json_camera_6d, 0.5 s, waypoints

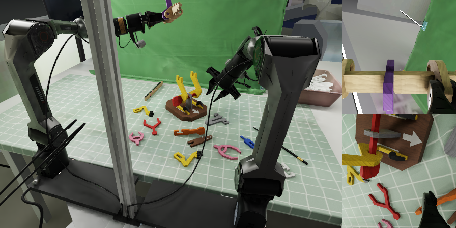R 156 -70 813, -36 54 76, 67 72 -19, 31. L -29 -340 777, 97 -22 12, -18 -27 95, 8. Camera 531, 0 -84 -54
{"right": {"position": [0.156, -0.070, 0.813], "rotation": [0.647, -0.447, 0.618, 0.673, 0.716, -0.186], "gripper": 0.031}, "left": {"position": [-0.029, -0.340, 0.777], "rotation": [0.176, 0.938, 0.297, -0.177, -0.267, 0.947], "gripper": 0.008}}

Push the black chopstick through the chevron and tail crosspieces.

{"right": {"position": [0.269, -0.015, 0.818], "rotation": [0.913, 0.092, 0.398, 0.142, 0.843, -0.520], "gripper": 0.030}, "left": {"position": [-0.029, -0.340, 0.777], "rotation": [0.175, 0.938, 0.298, -0.177, -0.268, 0.947], "gripper": 0.000}}
